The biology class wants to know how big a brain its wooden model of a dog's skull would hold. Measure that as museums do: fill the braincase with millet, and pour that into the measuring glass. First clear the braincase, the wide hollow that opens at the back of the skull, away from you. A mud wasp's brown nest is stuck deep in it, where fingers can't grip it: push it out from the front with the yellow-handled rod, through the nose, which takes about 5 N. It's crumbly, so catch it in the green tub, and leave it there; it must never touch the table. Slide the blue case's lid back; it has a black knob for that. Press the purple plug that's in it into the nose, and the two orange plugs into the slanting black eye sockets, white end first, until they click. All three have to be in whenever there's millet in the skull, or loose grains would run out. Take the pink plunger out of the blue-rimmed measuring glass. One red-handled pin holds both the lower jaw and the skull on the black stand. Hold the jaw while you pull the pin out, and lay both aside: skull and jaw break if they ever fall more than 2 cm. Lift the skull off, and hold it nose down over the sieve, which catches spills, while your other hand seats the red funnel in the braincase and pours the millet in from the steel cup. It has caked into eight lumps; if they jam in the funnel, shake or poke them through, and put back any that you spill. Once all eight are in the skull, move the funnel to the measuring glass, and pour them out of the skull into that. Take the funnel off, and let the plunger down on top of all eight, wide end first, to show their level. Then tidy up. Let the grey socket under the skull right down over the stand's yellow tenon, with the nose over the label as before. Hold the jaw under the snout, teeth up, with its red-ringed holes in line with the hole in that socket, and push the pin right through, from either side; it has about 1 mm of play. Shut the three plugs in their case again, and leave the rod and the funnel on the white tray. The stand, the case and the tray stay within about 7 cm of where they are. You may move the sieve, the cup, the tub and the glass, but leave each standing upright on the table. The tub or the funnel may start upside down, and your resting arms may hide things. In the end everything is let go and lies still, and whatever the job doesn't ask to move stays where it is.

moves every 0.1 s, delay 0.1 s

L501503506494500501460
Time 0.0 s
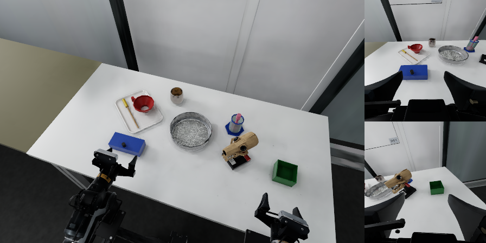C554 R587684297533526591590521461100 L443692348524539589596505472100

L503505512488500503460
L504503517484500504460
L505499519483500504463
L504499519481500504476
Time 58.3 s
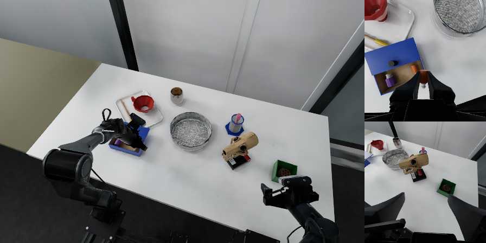C554 R585677311495566575600501506099 L454711370519595524579499439017

L526488489501516499490
L528489487501517499490
L533490485501519499490
L526491488501515499490
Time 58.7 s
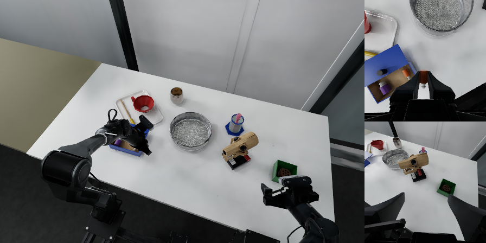C554 R585677311495566575600501506099 L463709365524595520567499425017

L528492486500517499490
L533492484500519498490
L526493488501515498490
L528495486500517499490
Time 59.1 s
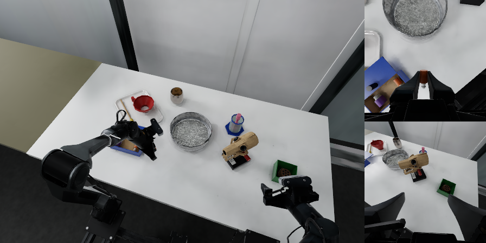C554 R585677311495566575600501506099 L472708360528595515551499414017

L532498484500519499490
L526498487500515499490
L527500485499516499490
L532501484499519499490
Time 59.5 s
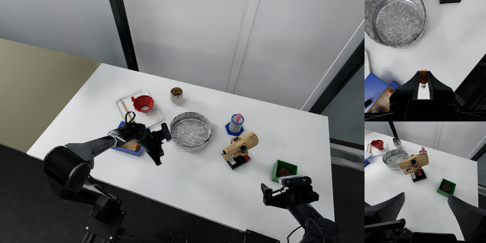C554 R585677311495566575600501506099 L481708355530595510535499406017

L526500487500516499490
L528502486500517499490
L532505484500519499490
L526503488500515499490
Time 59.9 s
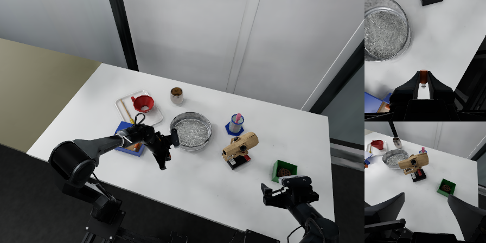C554 R585677311495566575600501506099 L489710350532595504516499401017

L528504487500516499490
L533506486501518498490
L527504489501515498490
L529507489501516498490
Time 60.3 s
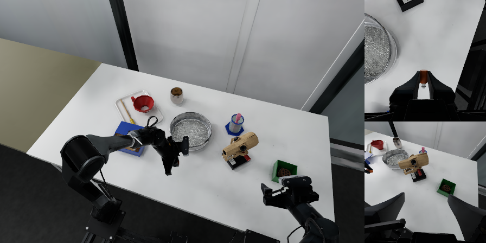C554 R585677311495566575600501506099 L498713345531595497497498400017

L533509487501518498490
L528507489501515498490
L524511490501513498490
L522513492501512498490
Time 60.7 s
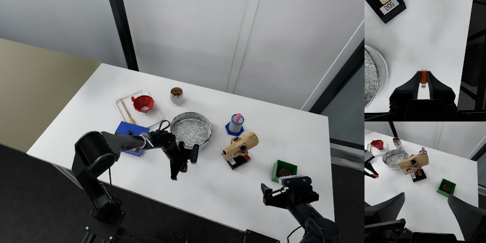C554 R585677311495566575600501506099 L506717340531595491480498402017

L522515493501511498490
L518510495501508498490
L512509498500505498490
L507509501500502498490
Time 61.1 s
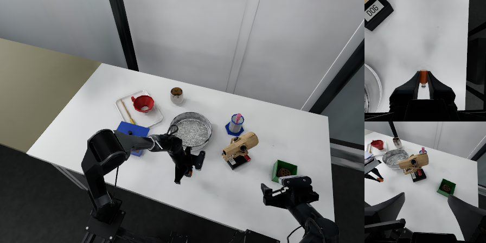C554 R585677311495566575600501506099 L511723337530595488469498405017

L505509502
L504507502
L502507500
L501508499
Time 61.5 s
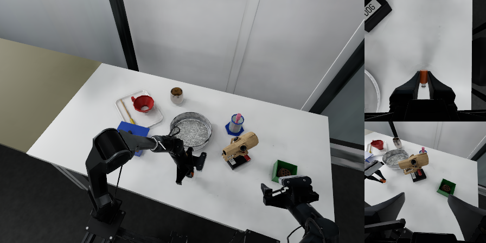C554 R585677311495566575600501506099 L513726338531594488468499405017

L500506499
L500505499
L500505499
L500504499
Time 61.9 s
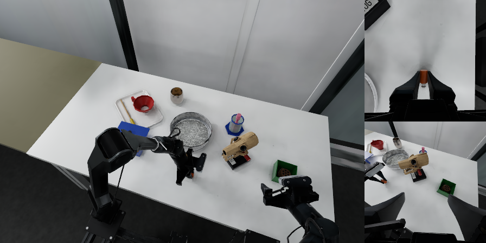C554 R585677311495566575600501506099 L513728338531594488469499405017

L500502499
L500501499500501500517
L500500498500501500517
L500500498500501500511
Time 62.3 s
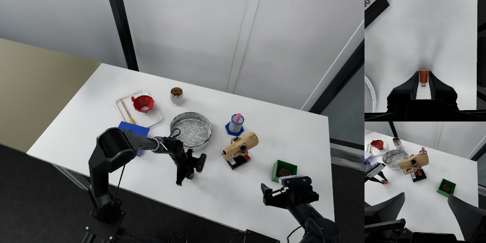C554 R585677311495566575600501506099 L513729338531594488468499405027

hold
hold
hold
hold
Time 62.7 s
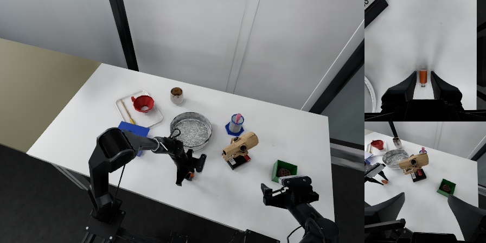C554 R585677311495566575600501506099 L513729337531594488468499405033

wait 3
R498493499501498494460 L496487502
R497487498501497488460 L491475503
R498483497501496482460 L482467508499495501500
R500483496500496479471 L475465513498489503500
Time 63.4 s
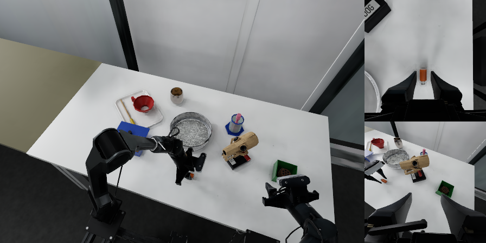C554 R583674311497565576599494509059 L512725338532594489468500405033

R503487497500498483484 L477474512498489503500
R507486502501499482495 L474482513498485505494
R510483506502498480500 L471487515497482506494
R512479517505497477500 L466489517497478506500
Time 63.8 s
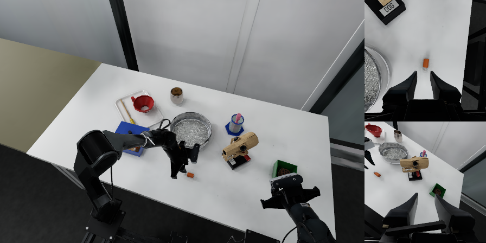C554 R582669310506564577595473515037 L505716342531595491481497402029

R512476525506496476500 L464489519497476506500
R506477534509495478500 L466490518497477506500
R501480539509493481500 L468491517497478506500
R498484535508494486500 L474493512497483505500
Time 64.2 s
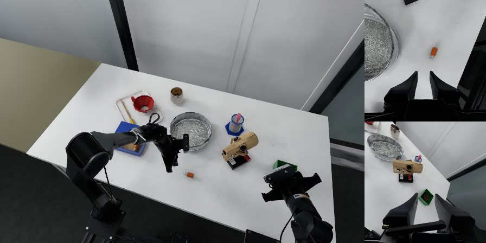C554 R582662317515556582584450519037 L495713349527596496507494400028

R490486534508492489500 L476495511497484505500
R483488536509491491500 L476495512498484505500
R480488537509490491500 L475495512498484504500
R475490535510489492500 L475495513498484504500
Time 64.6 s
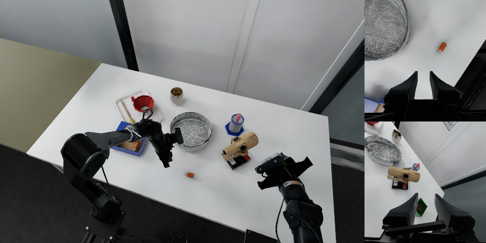C554 R578658328513548587576439522037 L488712353523597498525492404028

R470491533510488493500 L475495512498484504500
R466492532509487494500 L475495512498484505500
R475494523507490496500 L481496509499489504500
R473496520506490497500 L482496509499489504500
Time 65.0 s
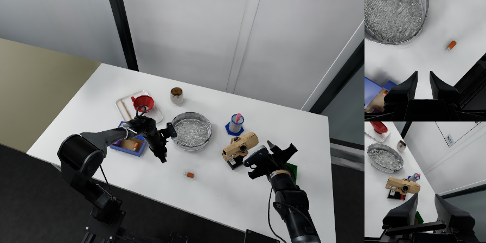C554 R569657337504540592568432526037 L481711356519598499541491409028

R466499521506488497500 L481496511499487504500
R459499522507486498500 L478495514499485504500
R469498517506489498500 L483495512500488503500
R468499514506489499500 L483495512500488503500
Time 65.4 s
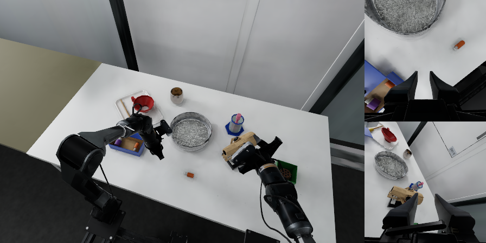C554 R559658343494536593563429532037 L475712359516599499553491416028

R463502514506487499500 L481495513500487503500
R456504514506484499500 L478495515499485504500
R466502510504488500500 L483496512500489503500
R464504507503487501500 L482497512500488503500
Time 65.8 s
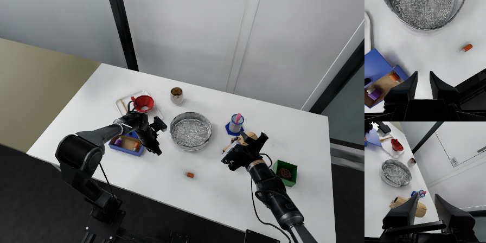C554 R549659347483532593558427536037 L470711362513599500565492424028

R459507506503485501500 L480499513499487504500
R453510505502483502500 L477499514498484504500
R463507503502486501500 L482499511499489504500
R463508500501486502500 L482499511499488504500
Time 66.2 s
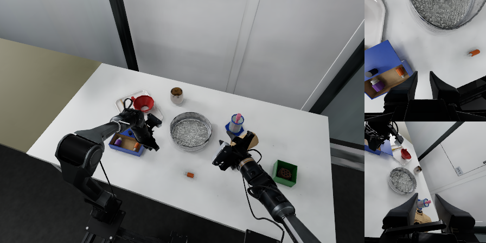C554 R538662348471531590553427542037 L465711366511599501575493434028

R459511498500485502500 L480500513498487504500
R453515497500482503500 L477501515498484505500
R464511497500486502500 L482500511499489504500
R465513494499486503500 L481500511499488504500
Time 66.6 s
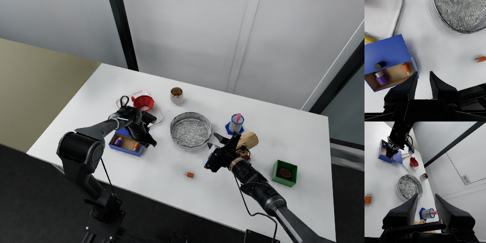C554 R527666348458531585548428550037 L459712369507600500583494445028

R462517491498485503500 L479501512499487504500
R456521489496483503500 L476502514498484505500
R467516491497487502500 L482501511499489504500
R469518488496487503500 L483501510499489504500
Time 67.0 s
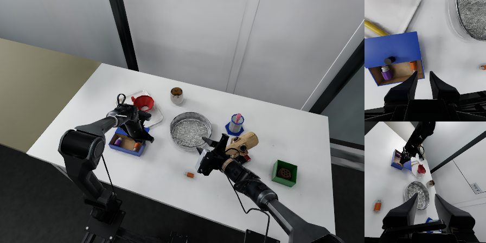C554 R517672346446532578542431558037 L454713372504600500590496457028

R468521486495485504500 L481501511499488504500
R464525483493483504500 L479502512498487504500
R466530479491483503500 L484500509499491503500
R468533477489483503500 L490499505500495502500
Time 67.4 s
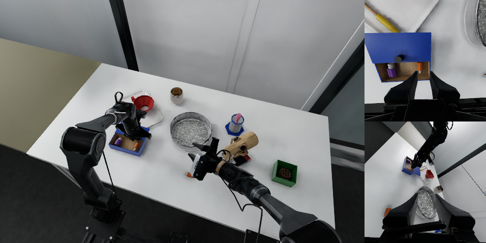C554 R509678343435535568536435567037 L449714374501600498595498468028

R473530478489485504500 L494498503500497502500
R478533477486486504500 L495498503
R482537475484486504500 L495498503
R486533477486488503500 L496498503
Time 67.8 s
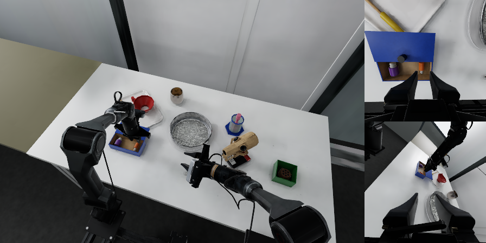C554 R502688338426540553528446579037 L448714375501600498595499470028

R495534479484490503500 L496498502
R504538480481492503500 L497499501
R505532482483494502500
R512532484482497502500
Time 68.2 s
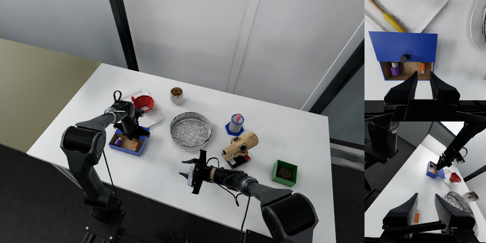C554 R501699334421546540522460589037 L447714375500600498596500471028

R519532486480499503500
R519528488482500503500
R523526489482502502500
R525522491484503502500
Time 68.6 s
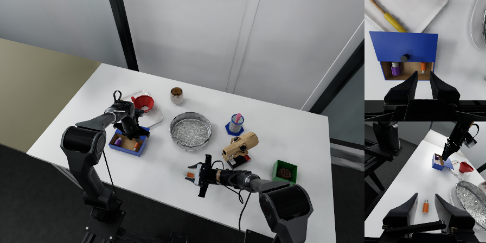C554 R508707333420551533524477594037 L447714375499600498596500471028

R526521492485504502500
R519517492488502502500
R515513492490502502500
R513510492491502502500
